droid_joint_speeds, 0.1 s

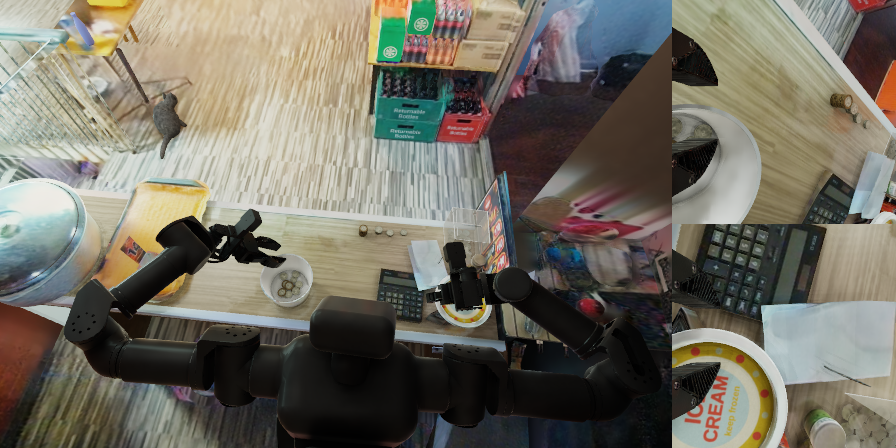R joints -35 -92 34 -141 -152 46 -68, 284 -268 102, 24 4 -97, 17 -98 0, 49. L joints -39 90 -42 -126 67 39 -35, 385 236 108, 23 -64 -74, -88 -47 13, 47. Camera -113 21 1192, 50 3 -87, 8 -100 0

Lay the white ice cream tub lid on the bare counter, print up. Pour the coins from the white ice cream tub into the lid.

[0.07, 0.01, 0.08, 0.01, 0.21, -0.05, 0.12, 0.55, 0.11, -0.06, -0.12, 0.08, -0.16, -0.18, 0.06, 0.55]
